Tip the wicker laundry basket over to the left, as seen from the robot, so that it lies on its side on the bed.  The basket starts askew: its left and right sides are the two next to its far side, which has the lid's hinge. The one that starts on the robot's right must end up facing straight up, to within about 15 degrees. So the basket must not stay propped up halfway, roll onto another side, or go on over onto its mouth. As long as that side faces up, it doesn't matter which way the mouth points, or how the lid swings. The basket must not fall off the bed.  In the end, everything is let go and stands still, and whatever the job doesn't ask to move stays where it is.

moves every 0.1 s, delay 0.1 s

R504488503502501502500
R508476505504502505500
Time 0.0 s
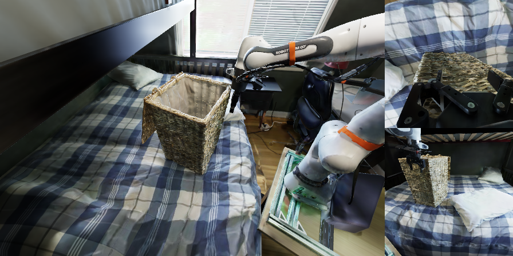C543 R555627421488598483469480407085e652536354

R514456511508504509500
R519440515511506512500
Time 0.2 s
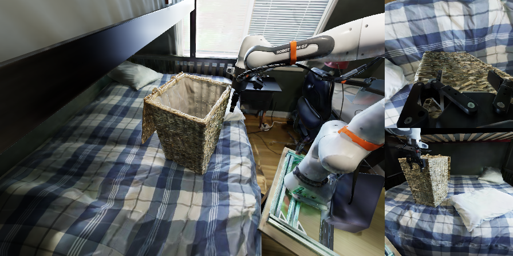C543 R556623422485598485469481407085e654536353

R521430520514507514500
R520428523514508515500
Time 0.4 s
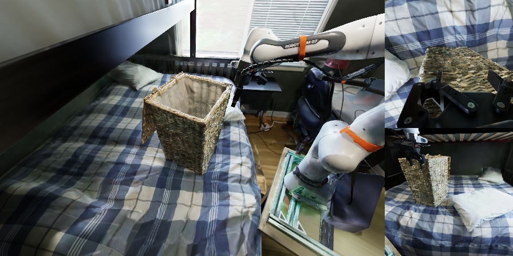C543 R558614425478597491467484407085e660537349

R511433529514508515500
R502439536514508514500
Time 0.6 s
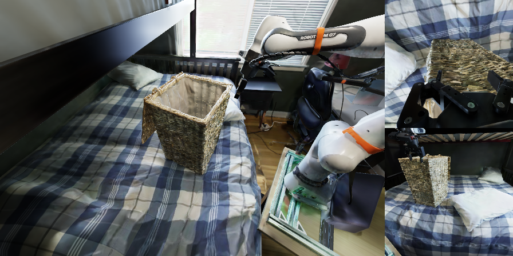C543 R560603429470595499465488407085e665538346

R490454540513507512500
R481468542511507510500
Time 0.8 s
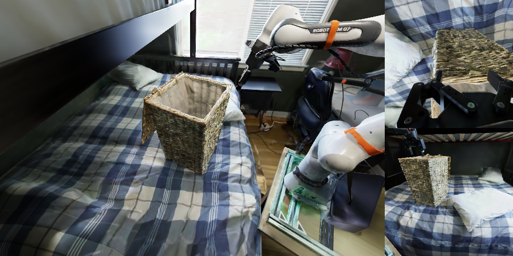C543 R559594434463593506463491408085e667539344

R477478541510506509500
R473487540509506508500
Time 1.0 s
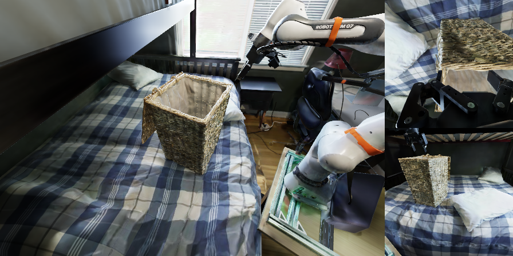C543 R556590439458590512461494408085e667539344

R472491538508505507500
R473494534506505507500
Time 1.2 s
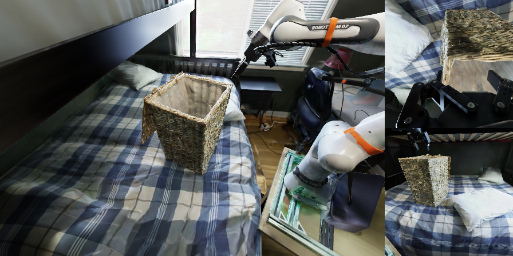C543 R553589444455588517459497409085e665538346

R475495529505504506500
R480495521503503505500
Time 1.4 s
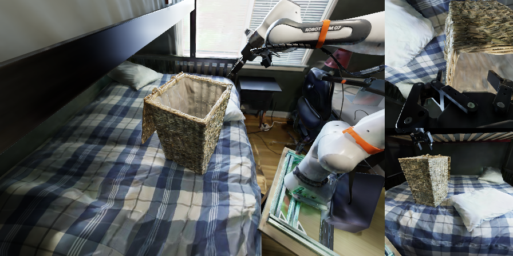C543 R549589449453586521457499410085e662537348

R483495517502503504500
R484495514502502504500
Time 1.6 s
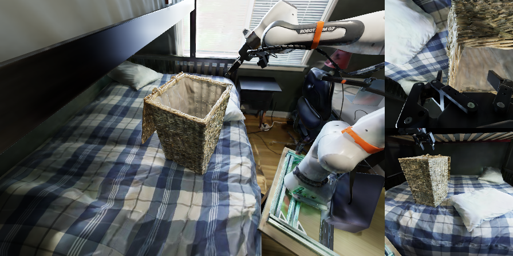C543 R547589451452585523456499410085e660537349

R485495513502502504500
R486495512502502504500
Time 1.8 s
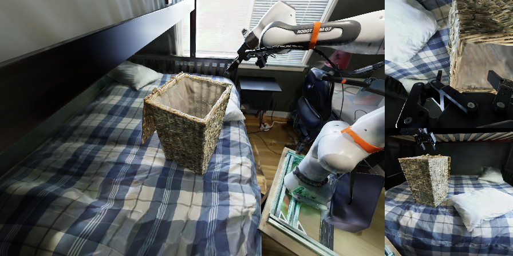C543 R546589453451584524455500411085e659537350

R487496511502502504500
R487496510501502504500
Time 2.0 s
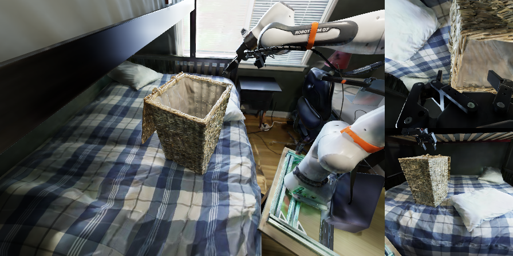C543 R545588454450583526455500411085e659537350

R487496510501501504500
R489496509501501503500
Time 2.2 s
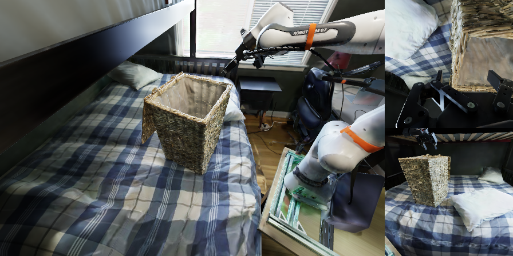C543 R543588455449582526454500411085e658537351

R491496507
R493496505
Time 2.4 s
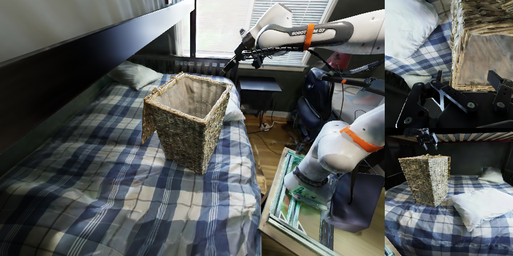C543 R542588456449582527454501411085e657536351

R495496504
R495496503
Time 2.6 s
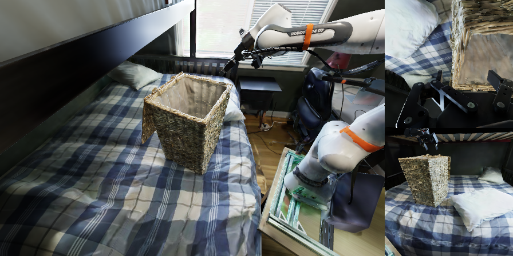C543 R542588456449582527454501411085e657536351

R495496503
R496497503
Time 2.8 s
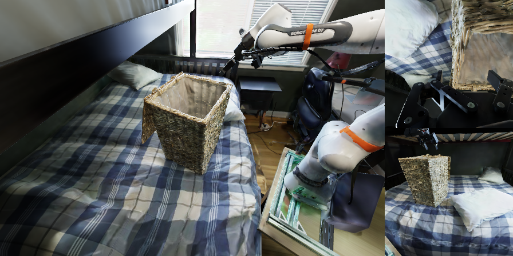C543 R542588456449581527454501411085e657536352

R497499502
R499500502
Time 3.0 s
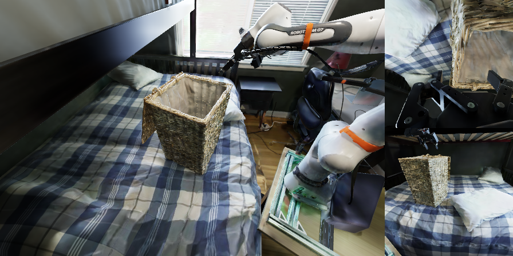C543 R541587456448581527454500411085e657536352

hold
hold
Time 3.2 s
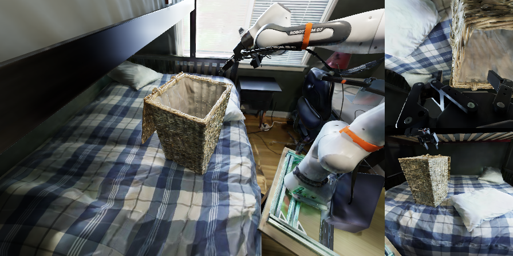C543 R541588457448581527454500411085e656536352

hold
hold
R495514502500500500475
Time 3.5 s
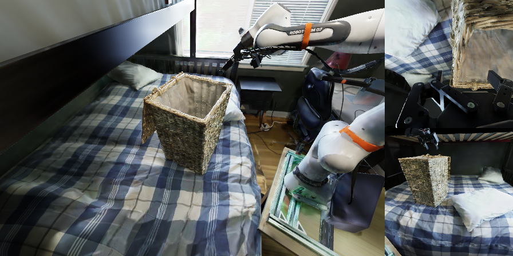C543 R541588457448581527453500411085e656536352

R490527505500500500475
R491527505500500500478
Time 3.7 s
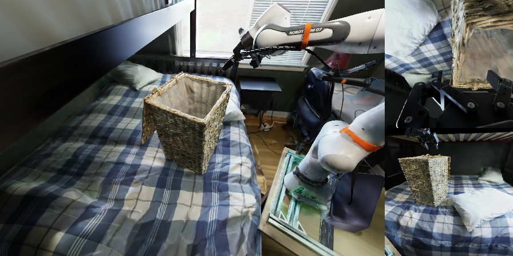C543 R540589457448581527453500412073e655536353

R489532506500499499487
R490530506
